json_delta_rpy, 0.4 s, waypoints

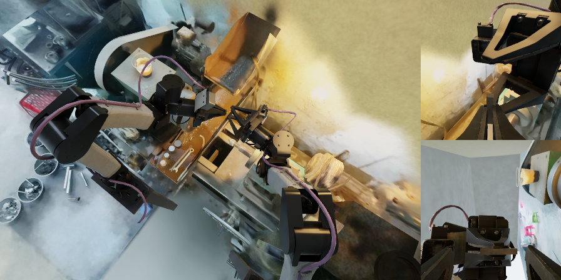R 380 117 167, 10 99 6, -5 7 -100, 58. L 366 149 163, 56 -79 -24, -82 -58 0, 4. Camera 72 -23 819, 28 21 -94, 60 -80 0

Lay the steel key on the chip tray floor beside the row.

{"right": {"position": {"x": -4.3, "y": 12.3, "z": -5.4}, "rotation": {"roll": -0.4, "pitch": 0.8, "yaw": 1.0}, "grip": 0.65}, "left": {"position": {"x": 0.2, "y": 0.3, "z": -1.3}, "rotation": {"roll": -0.3, "pitch": -0.2, "yaw": 0.0}, "grip": 0.00}}
